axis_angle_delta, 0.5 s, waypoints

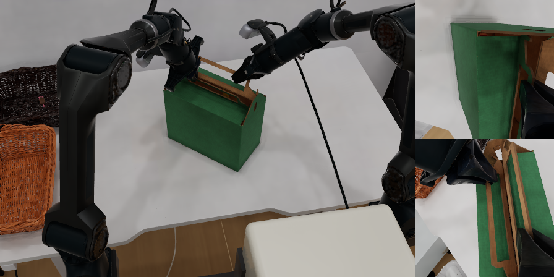R 381 -69 246, 23 67 -71, 68 -63 -38, 3. L 422 40 225, 28 -26 -92, 68 -63 38, 2. Camera -399 157 989, 63 -12 -77, -19 -98 0

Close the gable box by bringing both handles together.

right position: -0.4 0.2 -1.8; rotation: -0.67 0.72 -0.19 0.5; gripper: 0.0
left position: -0.1 -0.3 0.1; rotation: -0.49 0.84 -0.25 0.4; gripper: 0.0
